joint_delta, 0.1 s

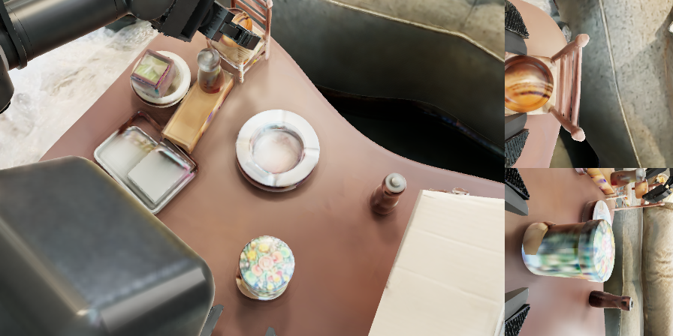R joints 14 -19 68 -66 -9 -40 -58, 194 -52 55, 94 8 -34, 9 -100 0, 82. L joints -59 28 -65 -54 76 44 17, 629 217 131, 49 -9 -87, -18 -98 0, 67. Camera 86 -119 1135, 30 16 -94, 48 -88 0

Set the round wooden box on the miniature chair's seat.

R500500500500500500500501 L506503500494501495503483
